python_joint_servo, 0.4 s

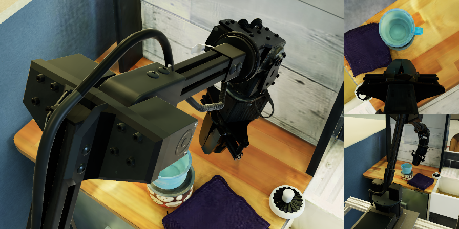R joints -3 29 -1 10 77 27, 346 8 67, -25 17 -95, 57 82 0, 0. Camera 9 -150 595, 52 34 -79, 54 -84 0
arm.servo_j([-0.054, 0.510, -0.026, 0.177, 1.342, 0.478])
arm.gripper.move(0.000)

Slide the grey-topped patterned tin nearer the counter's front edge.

arm.servo_j([-0.030, 0.546, 0.077, 0.197, 1.211, 0.470])
